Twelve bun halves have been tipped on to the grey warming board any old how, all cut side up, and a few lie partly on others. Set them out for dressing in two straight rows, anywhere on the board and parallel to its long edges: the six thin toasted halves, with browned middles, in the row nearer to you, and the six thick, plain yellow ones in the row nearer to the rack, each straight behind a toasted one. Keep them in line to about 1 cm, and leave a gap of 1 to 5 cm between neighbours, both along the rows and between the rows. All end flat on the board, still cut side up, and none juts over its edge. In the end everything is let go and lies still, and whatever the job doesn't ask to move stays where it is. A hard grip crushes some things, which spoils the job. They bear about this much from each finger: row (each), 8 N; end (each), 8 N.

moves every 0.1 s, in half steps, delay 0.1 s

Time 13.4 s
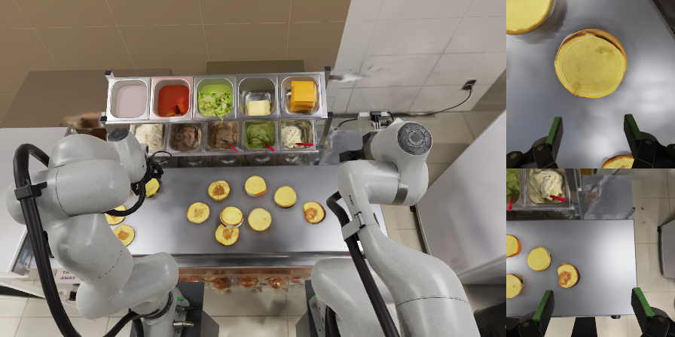C557 R580700386501589546600498502085e567656237 L394782406503600496565501576069e407635326

L620516510502470502500
L634498508502468504500
L630502506502468504500
L622508507502468502500
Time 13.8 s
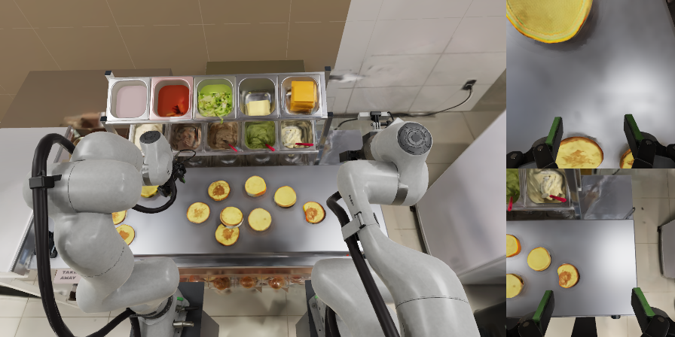C557 R580700386501589546600498502085e567656237 L419785408503600498547501588069e413636329

L626508509502468502500
L630504510502468502500
L628500511502468504500
L626500509500468504500
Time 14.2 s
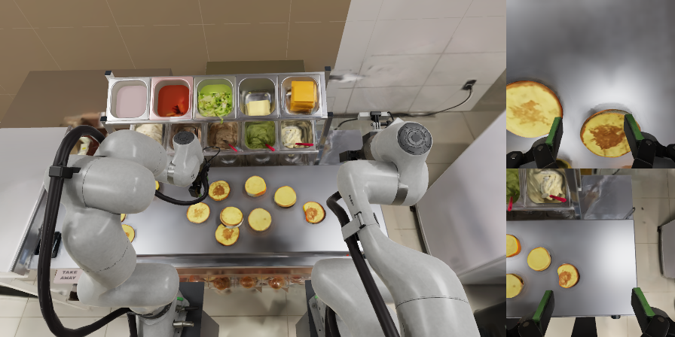C557 R580700386501589546600498502085e567656237 L446786409502600500524500597069e420637332

L626500509500466504500
L598508510500474502500
L569514508500482502500
L528512505500490502500
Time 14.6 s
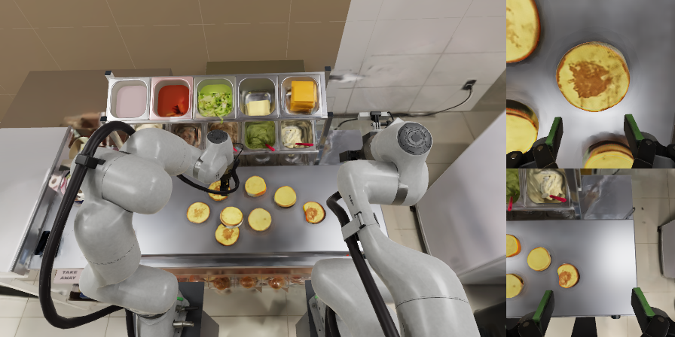C557 R580700386501589546600498502085e567656237 L469787410500600500504500600069e428640336

L510502503
hold
hold
hold
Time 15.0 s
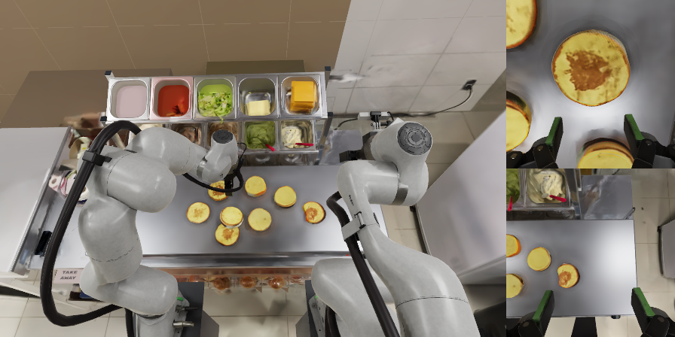C557 R580700386501589546600498502085e567656237 L471788411499600500501500600069e429642338

hold
L500528500
L502554500
L504560502
L503542504
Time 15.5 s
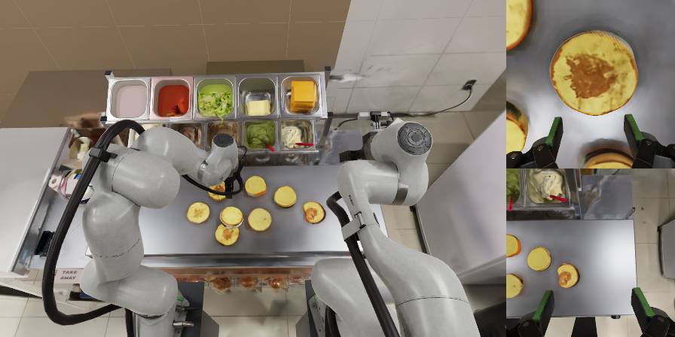C557 R580700386501589546600498502085e567656237 L471794410499600499501501600069e430644341

L483510506
L465502504500496500500
L438500513500490500500
L423498519500486498500
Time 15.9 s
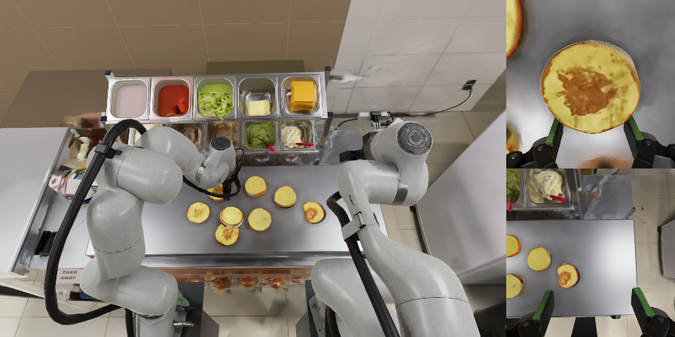C557 R580700386501589546600498502085e567656237 L467798411499600499499501600069e430646344

L411498523502482498500
L405500521500478500500
L403500506500474500500
L403498498500472500500
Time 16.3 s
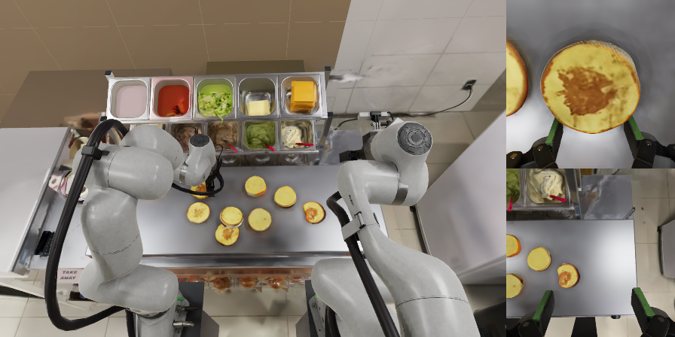C557 R580700386501589546600498502085e567656237 L447798415499600499483501599069e424645344

L404498476502472500500
L408500463500474500500
L415500449500478500500
L416498447500482500500
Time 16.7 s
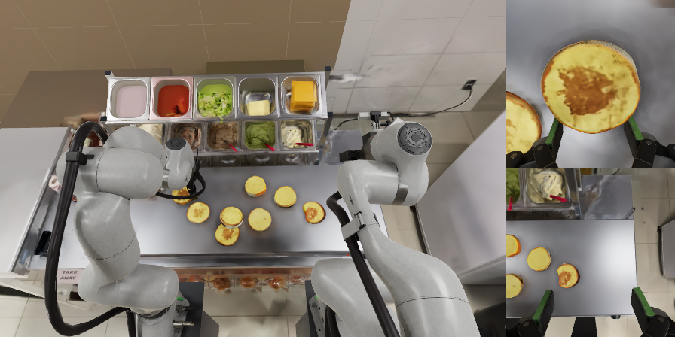C557 R580700386501589546600498502085e567656237 L427798410499600499464501593069e419642341

L418498442502490500500
L421498440500496500500
L418498444
L415498449
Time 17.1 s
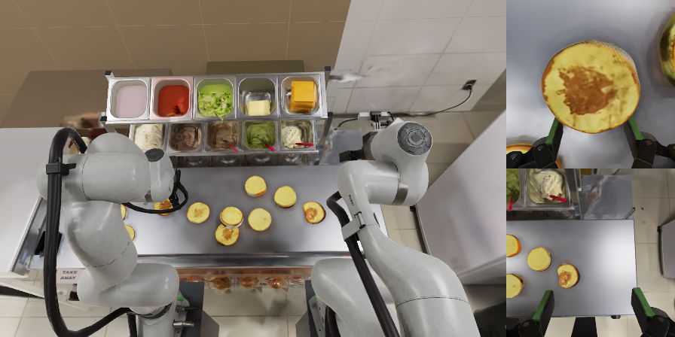C557 R580700386501589546600498502085e567656237 L410798398498600498458501591069e414639335

L420498462502502502500
L429500471
L452498484
L461500487500502500500
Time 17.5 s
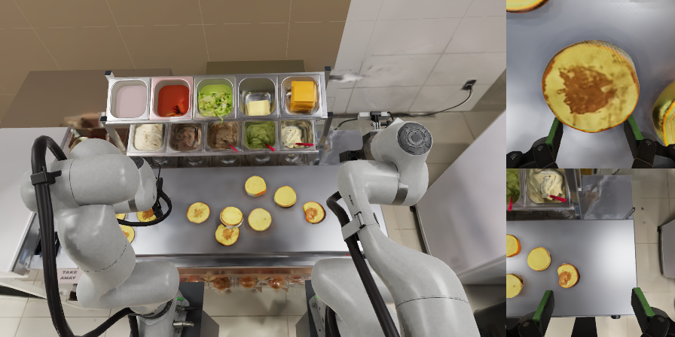C557 R580700386501589546600498502085e567656237 L394798390497600498458500591069e409637332

L483500494
L496500500
hold
hold
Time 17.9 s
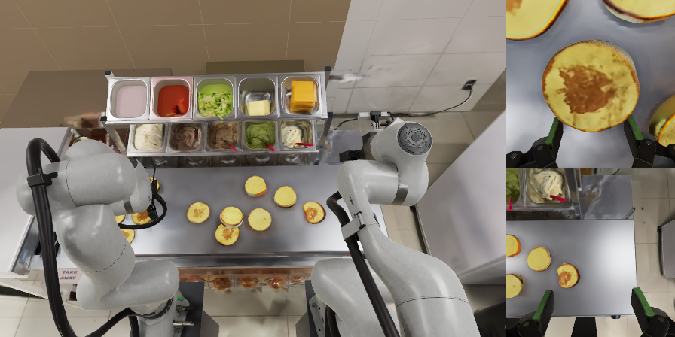C557 R580700386501589546600498502085e567656237 L391798389497600498459501591069e408637330

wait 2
L506444501
L514390500
L540404487500518498500
L559466475498534498500
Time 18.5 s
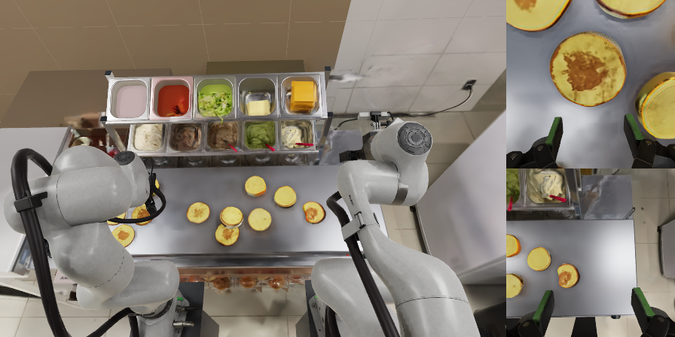C557 R580700386501589546600498502085e567656237 L393784390497600499462500592069e410632319

L599520468500556498500
L623508467500572498500
L636494458500576498500
L630496455500576496500
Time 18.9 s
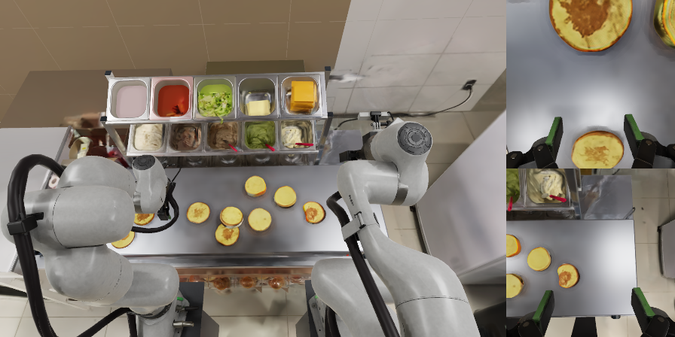C557 R580700386501589546600498502085e567656237 L415783383498600500506500600069e414630309

L630500459498576496500
L632500460498576496500
L632498462498576498500
L632500460498576498500
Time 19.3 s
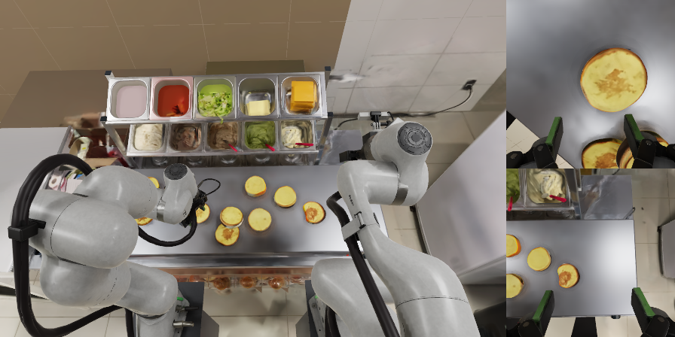C557 R580700386501589546600498502085e567656237 L443783374500600500561500579069e418630305

L630500461496576500500
L632502462496576500500
L604500470496560500500
L577500479498542500500
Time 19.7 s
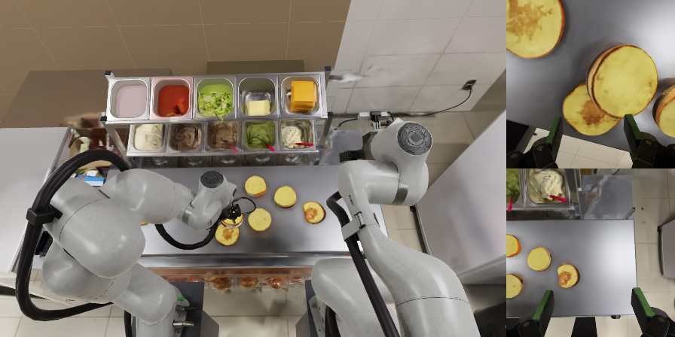C557 R580700386501589546600498502085e567656237 L470783365500600498594500534069e424630306

L531500494498520500500
L510500499
L494502501
hold
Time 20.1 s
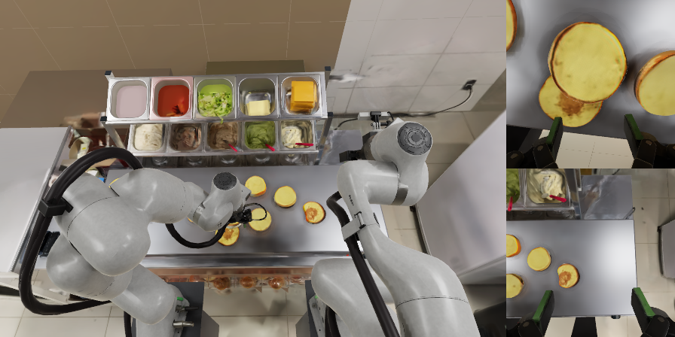C557 R580700386501589546600498502085e567656237 L477783363500600497598500522069e426631308

hold
hold
L498528500
L496556500
L498562502
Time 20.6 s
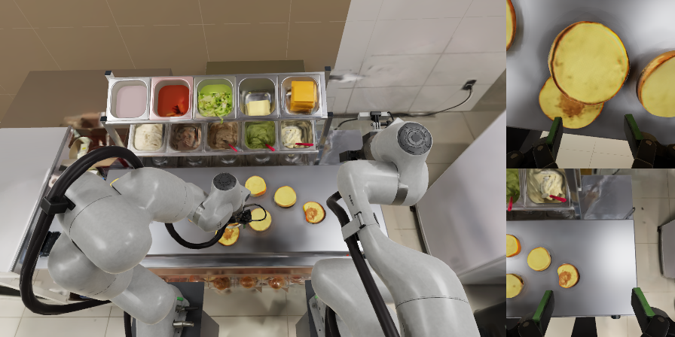C557 R580700386501589546600498502085e567656237 L476786363500600497598501521069e428631310

L500544504
L500512520
L494502534
L487500559500484500500
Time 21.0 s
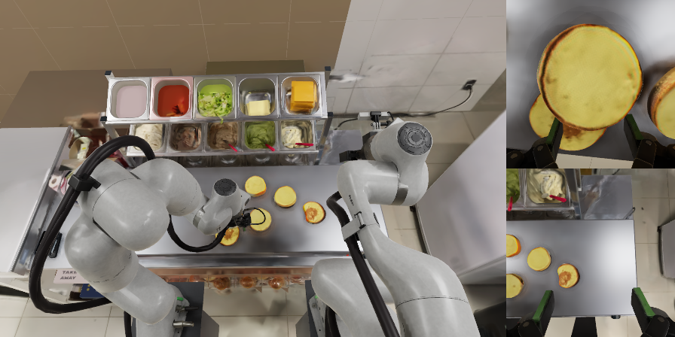C557 R580700386501589546600498502085e567656237 L476794365500600497598500521069e432635320

L481502572500470500500
L480504586500460500500
L479506592500454502500
L473510593500452502500
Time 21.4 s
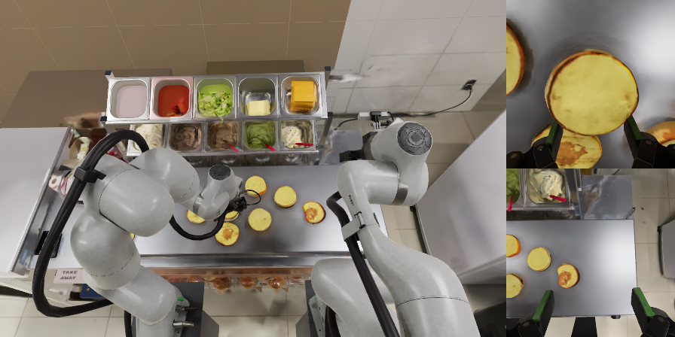C557 R580700386501589546600498502085e567656237 L472794381501600498590500545069e432637326

L469516593502452502500
L457512586500450502500
L450506583500450502500
L431500568500450502500
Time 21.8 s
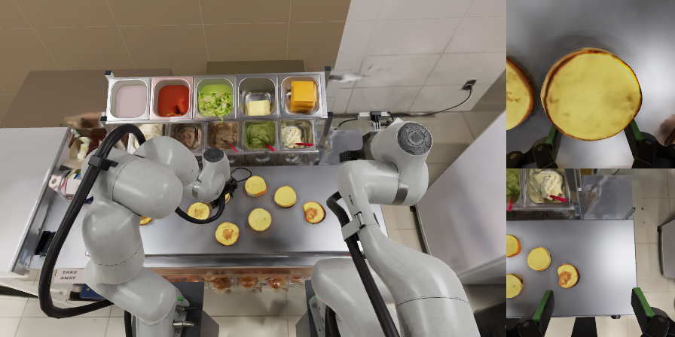C557 R580700386501589546600498502085e567656237 L464796400501600499567500574069e433641335

L421502557500450500500
L411502538500454500500
L410502531500460500500
L409500517500470502500
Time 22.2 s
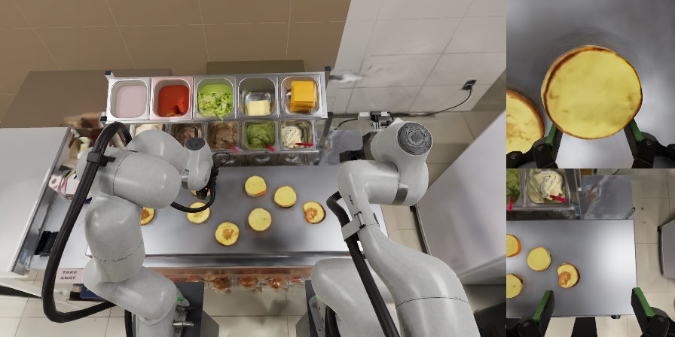C557 R580700386501589546600498502085e567656237 L446796411501600500536500593069e429643339

L408500509500478500500
L417500502500484500500
L427500501500490500500
L451500502500494500500
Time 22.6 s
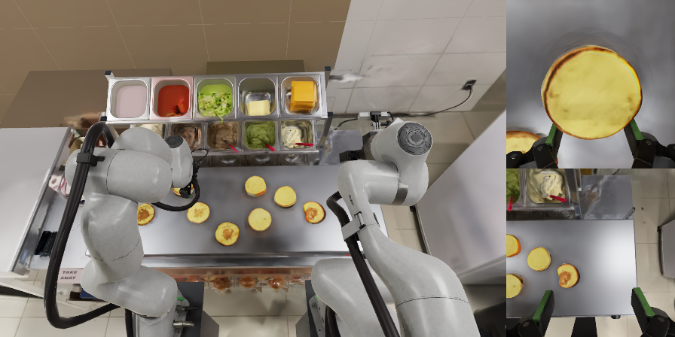C557 R580700386501589546600498502085e567656237 L428796413500600500521500598069e425642340

L465500504500496500500
L484500502
hold
hold
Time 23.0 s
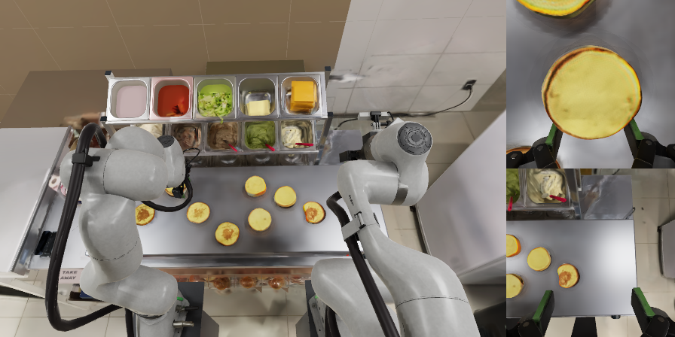C557 R580700386501589546600498502085e567656237 L421796413500600500519500598069e422642340

hold
hold
R498524502496492503484 L507452495
R493546505491484505484 L515402492
R489582511485472504487 L540416489498498500500
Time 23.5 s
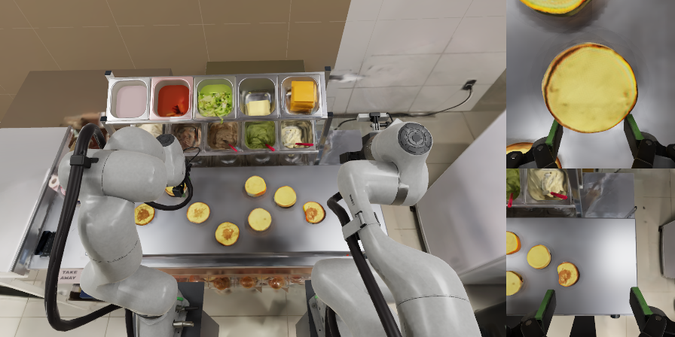C557 R580703385499590544600498506078e568654238 L423791414500600500519500598069e423641338

R486600514484464500500 L556476489
R488612515482462496500 L599526498500496502500
R488608517484462496500 L628516505502494500500
R486606514485462494500 L643498503500494500500
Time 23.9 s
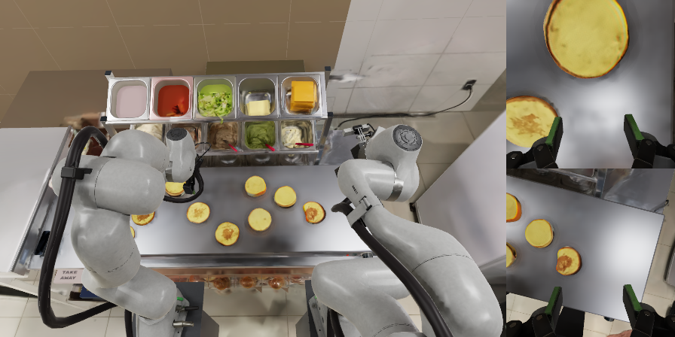C557 R577724387490595531595500532069e576645250 L439785412500600500517500599069e425638331

R488610515485462494500 L633504502500494500500
R488608515485464490500 L631508504500494502500
R488608517485464490500 L633506502500494502500
R488608517485462488500 L632502504500494502500
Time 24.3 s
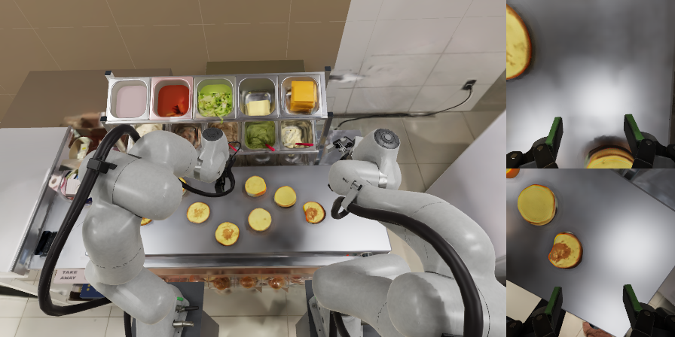C557 R574747389489598516582500557069e580635271 L468786412501600500513500599069e435641333

R490608517487462488500 L632502504500494500500
R490608517488464486500 L632502504500494502500
R490608517490464487500 L632500504500494502500
R490586515491470489500 L604506505500494502500
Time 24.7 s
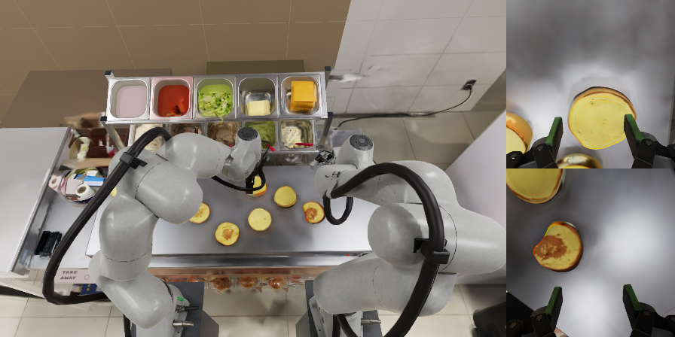C557 R572770392496600503563500578069e576630299 L497786412501600500508500600069e445646336

R495562511495480493500 L576512505
R497524506498490498500 L528510505
R500504504 L507500505
L494496501
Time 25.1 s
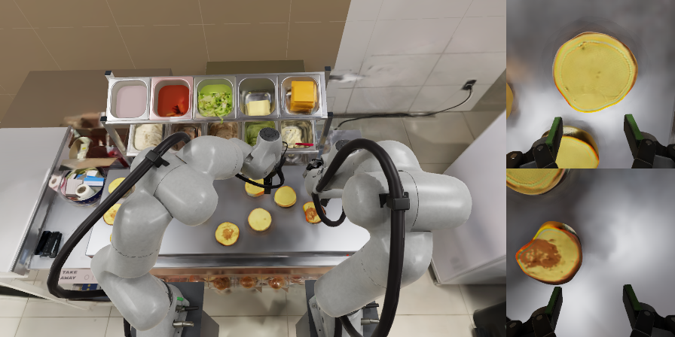C557 R571781393501600499552500585069e569631315 L511788413500600499506500600069e452652338

L496496502
hold
hold
L500522500
L502546502
